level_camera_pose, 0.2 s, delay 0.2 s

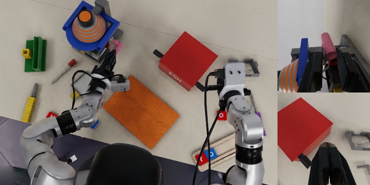R 232 787 241, -7 63 78, 100 0 9, 0. L -77 832 320, 37 18 91, -6 98 -17, 19. Camera 911, 0 97 23, 100 0 0
R558697310493563578600500509000 L481708330537518591494598483019

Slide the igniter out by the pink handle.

L485708327539518590493598483003
